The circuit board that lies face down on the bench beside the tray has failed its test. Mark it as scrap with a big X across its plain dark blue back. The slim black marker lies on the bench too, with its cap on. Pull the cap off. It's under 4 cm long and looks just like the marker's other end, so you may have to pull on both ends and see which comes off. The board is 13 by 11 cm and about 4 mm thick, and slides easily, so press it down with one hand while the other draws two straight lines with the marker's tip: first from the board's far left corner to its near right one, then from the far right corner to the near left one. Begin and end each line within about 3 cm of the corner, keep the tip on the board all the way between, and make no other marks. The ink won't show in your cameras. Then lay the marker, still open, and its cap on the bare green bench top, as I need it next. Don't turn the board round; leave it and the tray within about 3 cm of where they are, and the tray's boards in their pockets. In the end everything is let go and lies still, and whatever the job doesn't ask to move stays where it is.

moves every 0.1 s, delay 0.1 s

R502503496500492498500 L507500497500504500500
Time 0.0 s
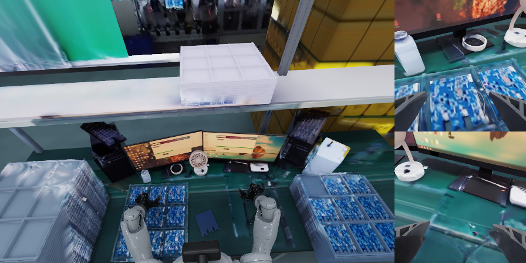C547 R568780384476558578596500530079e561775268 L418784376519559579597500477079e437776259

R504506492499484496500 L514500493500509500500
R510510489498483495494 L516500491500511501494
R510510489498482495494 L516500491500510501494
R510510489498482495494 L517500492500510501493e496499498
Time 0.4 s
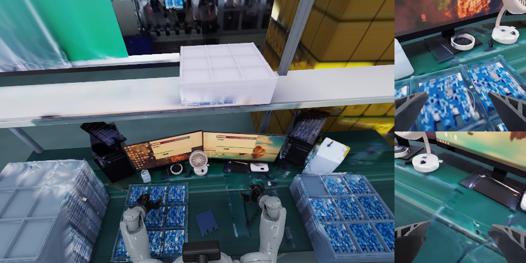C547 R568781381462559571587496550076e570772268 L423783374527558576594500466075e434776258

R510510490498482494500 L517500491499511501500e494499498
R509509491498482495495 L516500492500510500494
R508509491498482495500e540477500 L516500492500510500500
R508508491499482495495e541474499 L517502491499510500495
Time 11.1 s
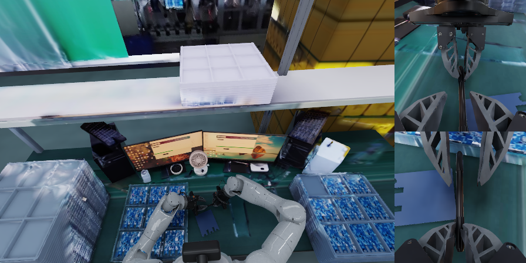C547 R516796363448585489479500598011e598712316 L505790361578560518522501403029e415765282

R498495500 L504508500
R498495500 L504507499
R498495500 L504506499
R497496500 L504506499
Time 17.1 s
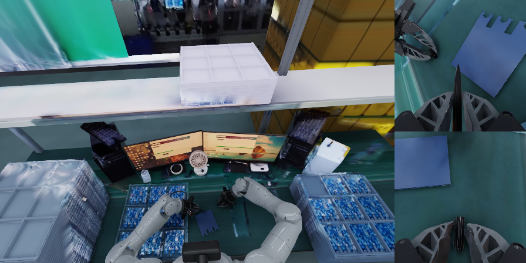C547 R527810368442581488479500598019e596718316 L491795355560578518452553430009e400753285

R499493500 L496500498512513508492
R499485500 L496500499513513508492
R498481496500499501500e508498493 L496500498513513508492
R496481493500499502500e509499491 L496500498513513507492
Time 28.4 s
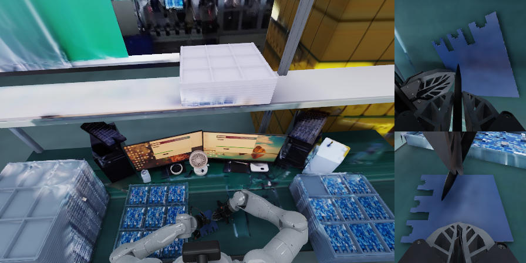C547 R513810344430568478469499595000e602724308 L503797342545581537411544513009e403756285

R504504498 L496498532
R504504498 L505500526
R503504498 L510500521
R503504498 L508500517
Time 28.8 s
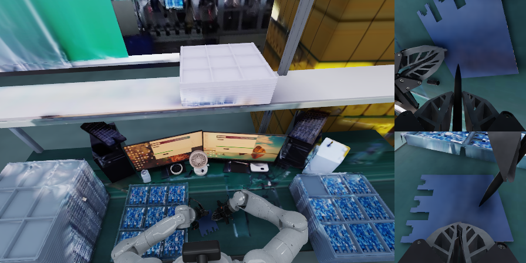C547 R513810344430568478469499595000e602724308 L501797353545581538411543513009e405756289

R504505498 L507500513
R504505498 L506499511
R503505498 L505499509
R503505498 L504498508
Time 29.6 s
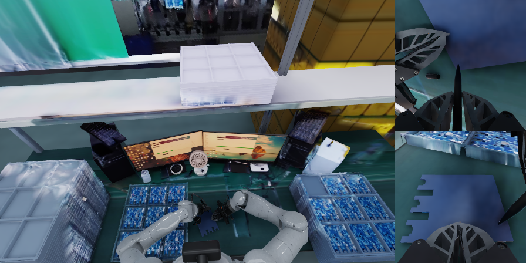C547 R513810344430568478469499595000e602724308 L504799360545581538411543512009e409757293

R503504498 L501503500
R504504498
R504504498
R503504498
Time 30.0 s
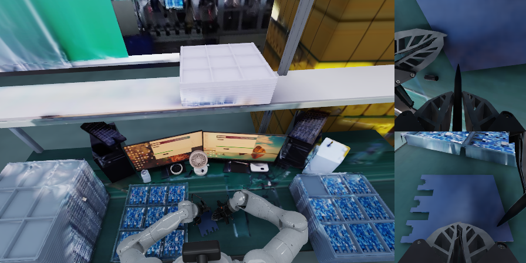C547 R513810344430568478469499595000e602724308 L504800360545581538411543513009e409757293

R503504498
R504504498
R504504498
R503504498
R503504498
R504504498 L500499502
R504504498 L500501504
R503504498 L500503503
R503504498 L500504502
R504504498 L500504501
R504504498 L500505499
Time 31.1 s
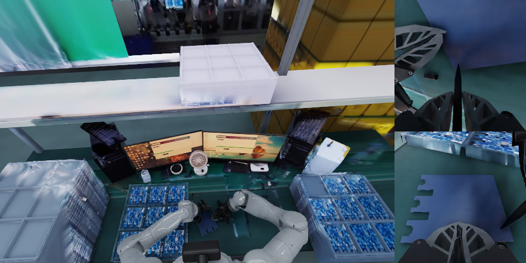C547 R513810344430568478469499595000e602724308 L505801361545581539411544513009e409757293

R503504498 L498506496
R503504498 L496506493
R504504498 L494506487
R504504498 L492506483
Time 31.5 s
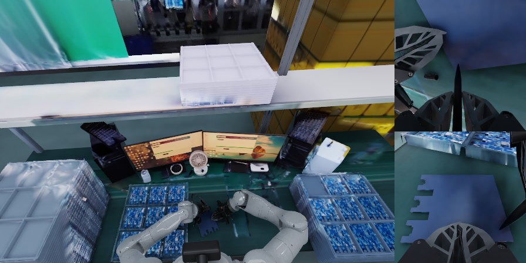C547 R513810344430568478469499595000e602724308 L504801360546580539411544513009e408757292

R503504498 L491507481
R503504498 L491507481
R504504498 L491506481
R504504498 L490505481
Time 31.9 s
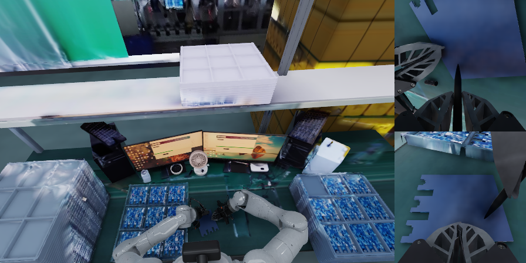C547 R513810344430568478469499595000e602724308 L502801354546580539411544513009e405756288

R503504498 L490505481
R503504498 L491505481
R504504498 L491505481
R504504498 L491504481
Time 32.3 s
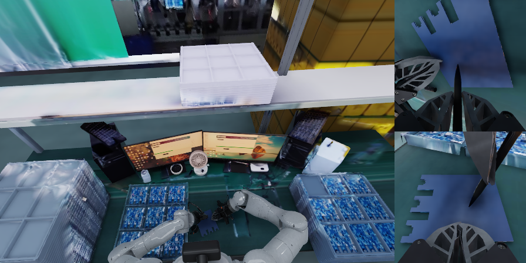C547 R513810344430568478469499595000e602724308 L500801348546580539411544513009e401755284

R503504498 L491504482
R503504498 L492505482
R504504498 L492505482
R504504498 L492504481
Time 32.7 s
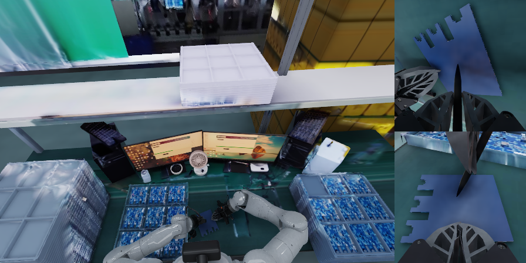C547 R513810344430568478469499595000e602724308 L497801342545580539411544513009e397753280

R503504498 L491504481
R503504498 L492504481
R504504498 L492504481
R504504498 L493506482
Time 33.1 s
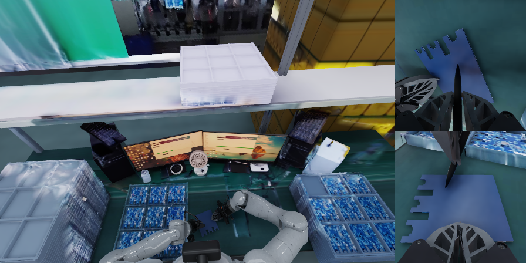C547 R513810344430568478469499595000e602724308 L494801336545580539411544513009e394751276

R503504498 L494506487
R503504498 L495505488
R504504498 L494505488
R504504498 L494505489
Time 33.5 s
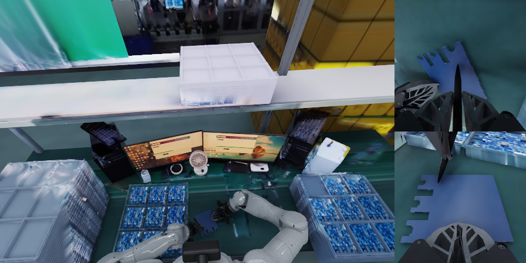C547 R513810344430568478469499595000e602724308 L493801333546580539411544513009e392749273

R503504498 L495505490
R503504498 L496505492
R504504498 L495506491
R504504498 L495506491
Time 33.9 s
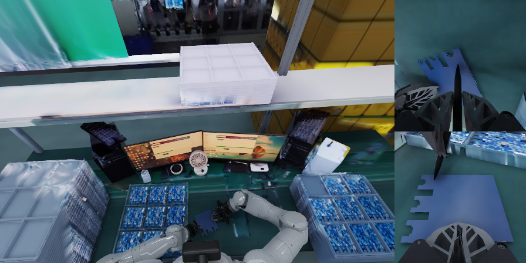C547 R513810344430568478469499595000e602724308 L492801330546580539411544513009e390748272

R503504498 L495506491
R503504498 L496506493
R504504498 L496505494
R504504498 L497505495
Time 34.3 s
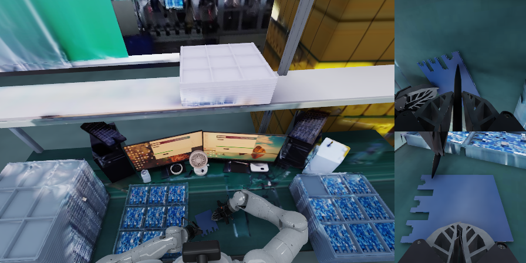C547 R513810344430568478469499595000e602724308 L492801329546580540411544513009e390747271

R503504498 L497505495
R503504498 L500500500500500500492
R504504498
R504504498
R503503498
R503503498
R504503498
R504504498
R503504498
R503504498
R504504498
R504504498
R503504498
R504495498 L500491501
R504487499 L500481502499499500492
R506480501500500500514 L503483511493495497492
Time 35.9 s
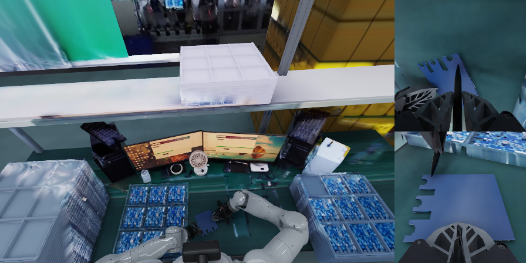C547 R514809343431568478470500595000e602723308 L491800328545581538411544512009e390747272

R508477504501500501507 L506492519488492495492
R516477507501500500511 L505498526487490495492
R521476508500501500506 L504500526487489495492
R520478509501501500515 L504500526486489494492
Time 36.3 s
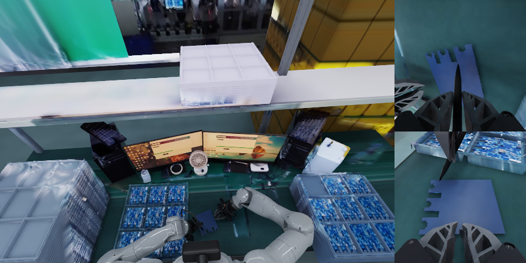C547 R519801344431568477469501595011e605719305 L493798333547584528414550494009e394750277

R517481507501500500511 L505501525486489494492
R511486505501500500512 L504501526486489495492
R509490505501501500507 L505501524486490495492
R507492503 L504501525486489495492
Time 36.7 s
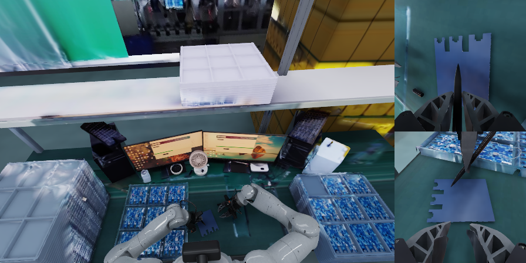C547 R525796347431569478470500595028e608716302 L495799341551585516421553470009e400754284

R506492502 L505501524485489495492
R505492502 L505501524485489495492
R505493502 L505501525486489494492
R504494502 L504502524486489494492e511497519
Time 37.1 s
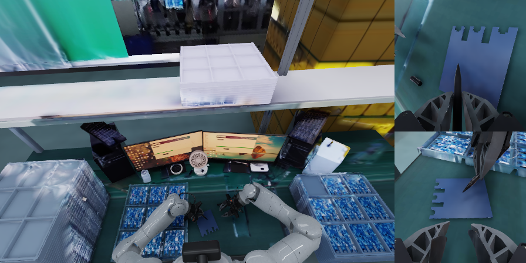C547 R527793347431569478470500595030e609715301 L497800349556583505431549447009e406756290

R503495502 L504502523485490495492e510494521
R503495502 L504503523485490496492
R503496502 L506503522485490495492
R502497502 L505502523485489495492
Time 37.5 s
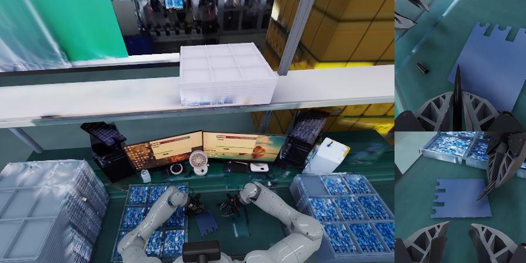C547 R528792348431569478470500595030e609715301 L499802357562578495443541428009e411755297

R501498502 L505501524485489495492e514494519
R501498502 L505501523485490494492e513491520
R501498501 L504503522485490495492
L505504521485490495492
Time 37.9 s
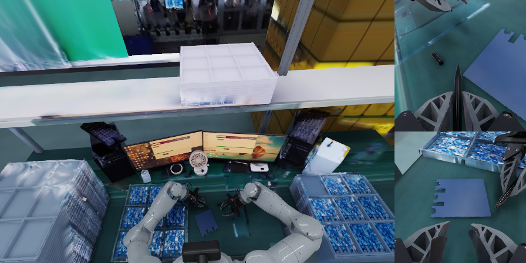C547 R528792348431569478470500595030e609715301 L501802365570571488458527413009e417753304

L506503522485489495492
L505503523484489495492
L505503520485490495492e519488519
L503501514491494497492e510489514
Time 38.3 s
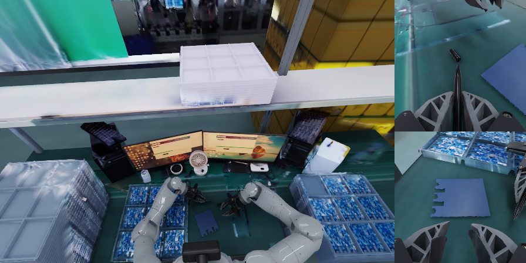C547 R529791348431569478470500595030e609715300 L503804373577562484472509404009e425752310

L500507510495496499492
L504507507496497498492
L503507505496498499492
L502504503
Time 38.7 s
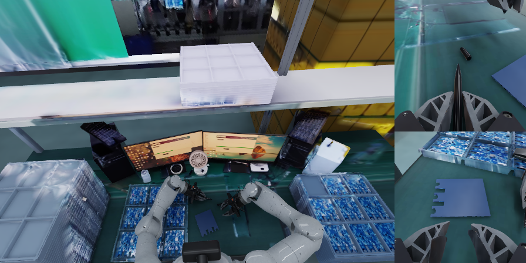C547 R529791348431569478470500595030e609715300 L504807376579558483478501402009e429749314

L502504502
L502505501e499496503
L502505500e499495503
L498507500
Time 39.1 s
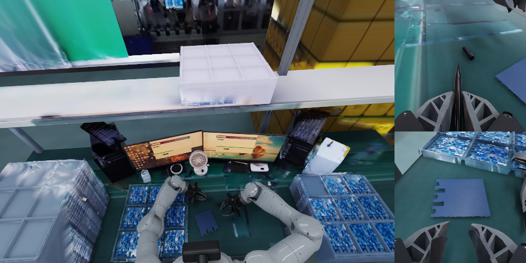C547 R529791348431569478470500595030e609715300 L504808377580557483479500402009e431748316

L499506501
L501503501
L503500500
L502499500
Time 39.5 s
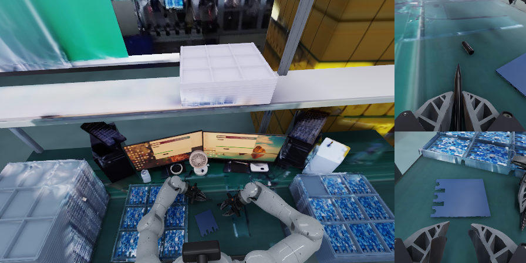C547 R529791348431569478470500595030e609715300 L504810377580558483479500402009e431748316

L502499500
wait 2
L501500500500500499514
L501500500500500500512
L501500500500500500509
hold
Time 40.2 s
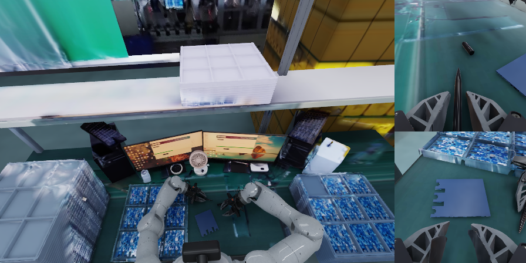C547 R529791348431569478470500595030e609715300 L504810377580558483479500402020e432748316

hold
hold
L500498500500500500508
L500496500500500500508
L499489500500500500507
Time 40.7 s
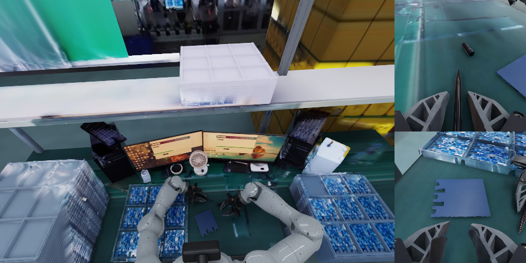C547 R529791348431569478470500595030e609715300 L504810377580558483479500402025e431748316

L498483501
L495474501
L492467502
L483461506
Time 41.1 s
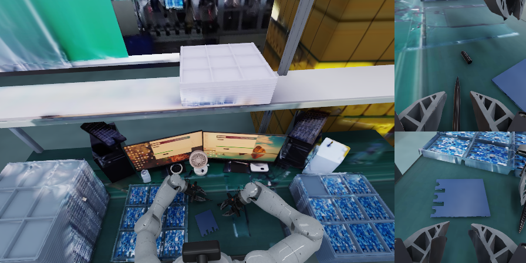C547 R529791348431569478470500595030e609715300 L503803377580558482479499402030e427747316

L476458507e474481503
L483473506e481485502
L492493502
L500501498
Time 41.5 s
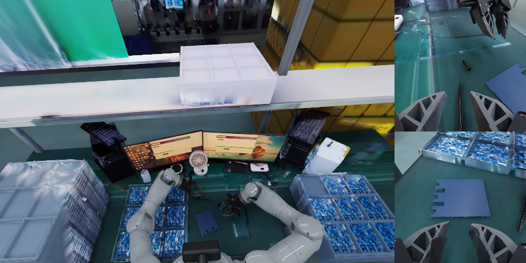C547 R529791348431569478470500595030e609715300 L497790379580557483479501402030e420742316

hold
hold
hold
hold
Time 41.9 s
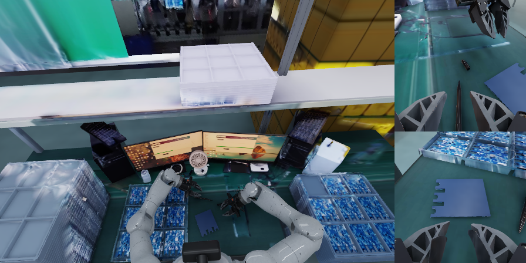C547 R529791348431569478470500595030e609715300 L497790379580558483479500402030e420742316

hold
hold
hold
hold
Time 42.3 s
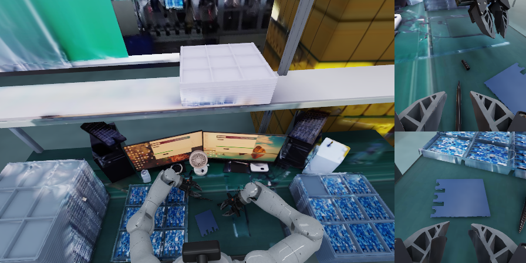C547 R529791348431569478470500595030e609715300 L497790379580558483479500402030e420742316

hold
hold
hold
hold
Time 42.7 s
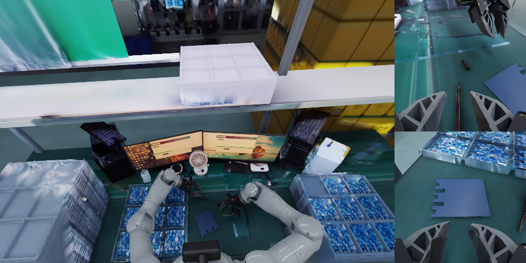C547 R529791348431569478470500595030e609715300 L497790379580558483479500402030e420742316

done
